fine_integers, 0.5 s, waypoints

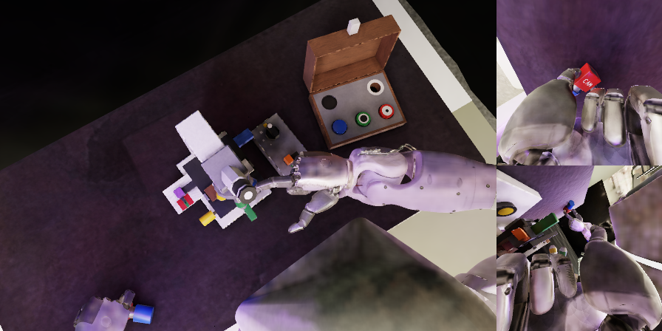R 280 -50 157, -8 86 -50, -96 -21 -20, 88, tips -68 -43 199, -68 -145 199, -28 -76 100, -9 -79 93, 10 -87 83. L 284 359 30, 16 20 -97, 76 -65 -1, 34, tips -51 75 197, -50 119 198, -23 75 103, -3 77 97, 16 85 87. Camera 247 38 952, 17 -11 -98, -54 -84 0
27982,-4966,15742,-18003,12893,8358,8834,-6798,-4284,19908,-6784,-14472,19904,-2755,-7644,9969,-882,-7912,9318,952,-8682,8275,28371,35855,2957,-27248,-12623,-3577,3434,-5112,7470,19744,-5022,11891,19810,-2262,7535,10282,-292,7723,9692,1567,8460,8715

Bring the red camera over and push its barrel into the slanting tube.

28166,-6641,16460,-18001,12889,8360,8989,-6778,-4371,19927,-6762,-14433,19911,-2758,-7648,9963,-882,-7912,9318,949,-8687,8272,28375,35850,3679,-27259,-12643,-3598,1955,-5122,7449,19750,-5017,11882,19808,-2262,7535,10282,-290,7721,9695,1566,8460,8715
